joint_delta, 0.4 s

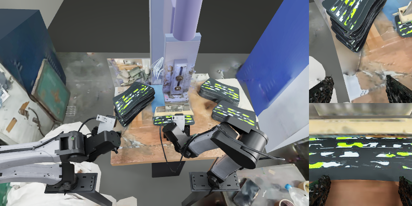R joints 50 88 17 23 37 34, 264 -156 13, 81 3 -58, 3 -100 0, 80. L joints -74 55 40 -44 -40 -47, 168 124 149, 73 -20 -66, -27 -96 -1, 62. Camera -176 -43 853, 57 -1 -82, -1 -100 0

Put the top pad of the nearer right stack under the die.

R469532516525455452499 L500500500500500500499
